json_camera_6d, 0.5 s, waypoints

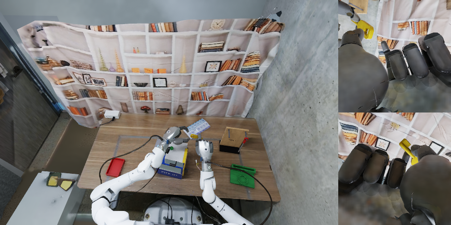R 190 161 1150, -1 -44 90, -34 85 41, 5, tips -47 -149 232, -47 -162 232, -21 -135 138, -1 -137 134, 13 -143 127. L 118 148 1126, 77 23 59, -11 -87 48, 39, tips -65 142 219, -67 192 219, -33 154 123, -15 157 118, 1 164 112. Camera 1343, -1 -64 -77
{"right": {"position": [0.190, 0.161, 1.150], "rotation": [0.941, 0.300, 0.154, -0.337, 0.845, 0.415], "gripper": 0.005, "thumb": [-0.047, -0.149, 0.232], "index": [-0.047, -0.162, 0.232], "middle": [-0.021, -0.135, 0.138], "ring": [-0.001, -0.137, 0.134], "little": [0.013, -0.143, 0.127]}, "left": {"position": [0.118, 0.148, 1.126], "rotation": [-0.629, 0.435, 0.644, -0.109, -0.870, 0.481], "gripper": 0.039, "thumb": [-0.065, 0.142, 0.219], "index": [-0.067, 0.192, 0.219], "middle": [-0.033, 0.154, 0.123], "ring": [-0.015, 0.157, 0.118], "little": [0.001, 0.164, 0.112]}}

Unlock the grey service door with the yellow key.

{"right": {"position": [0.188, 0.160, 1.150], "rotation": [0.943, 0.294, 0.154, -0.332, 0.848, 0.414], "gripper": 0.000, "thumb": [-0.046, -0.150, 0.232], "index": [-0.047, -0.162, 0.232], "middle": [-0.021, -0.135, 0.138], "ring": [-0.001, -0.137, 0.134], "little": [0.013, -0.143, 0.127]}, "left": {"position": [0.118, 0.148, 1.126], "rotation": [-0.631, 0.434, 0.643, -0.109, -0.870, 0.481], "gripper": 0.038, "thumb": [-0.065, 0.141, 0.219], "index": [-0.067, 0.192, 0.219], "middle": [-0.033, 0.154, 0.123], "ring": [-0.015, 0.157, 0.118], "little": [0.001, 0.164, 0.112]}}
